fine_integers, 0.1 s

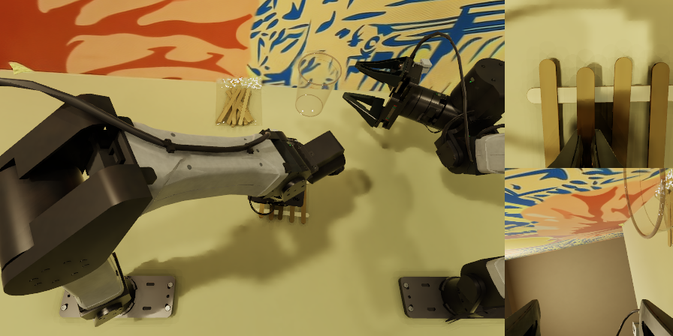R 353 -122 184, 46 89 -3, -19 7 -98, 64. L 208 21 14, 29 -1 -96, -12 -99 -2, 8. Camera -13 70 587, 43 0 -90, 0 -100 1
35261,-12179,18395,-15102,5347,-2206,6410,20786,2135,1401,-30971,1926,-4522,846

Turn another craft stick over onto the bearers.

35182,-11949,18353,-15109,5321,-2170,6416,20696,2320,1192,-30926,1933,-4375,2346
